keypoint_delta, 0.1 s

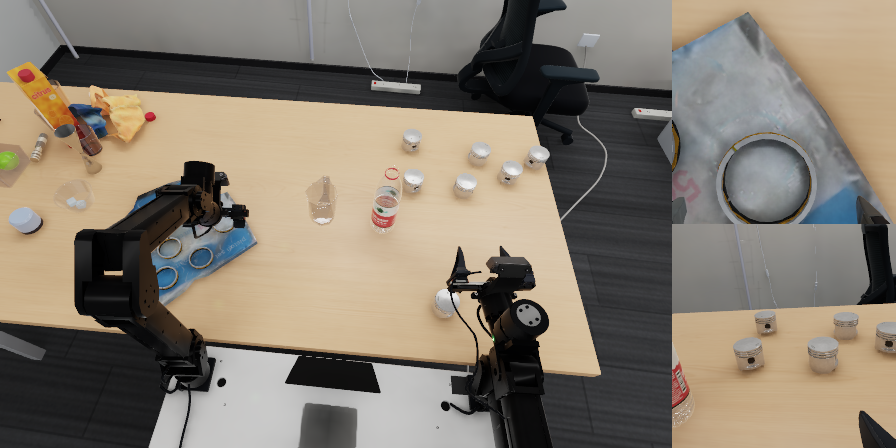R 307 714 385, -6 3 100, 99 10 6, 87. L -284 817 537, 1 89 45, 100 -1 -2, 78. Camera 867, 1 84 54, 100 -1 0

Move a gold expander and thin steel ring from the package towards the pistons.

L500507505494503498503502496
